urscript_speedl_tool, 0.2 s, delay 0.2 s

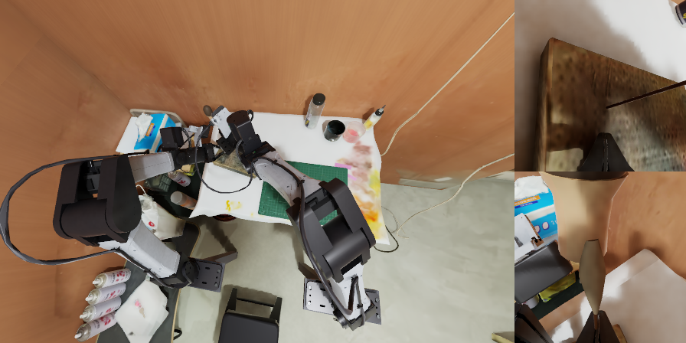R -164 520 353, -65 43 63, 69 -3 73, 1. L -179 608 325, 73 53 43, 67 -66 -34, 0. Camera 643, -7 93 36, 100 7 0

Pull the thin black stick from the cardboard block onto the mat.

speedl(in_tool([0.007, -0.001, -0.001, 0.00, -0.02, 0.00]), a=5) # right
rq_move(255) # right
speedl(in_tool([-0.002, 0.000, -0.001, -0.02, 0.00, -0.01]), a=5) # left
rq_move(255) # left
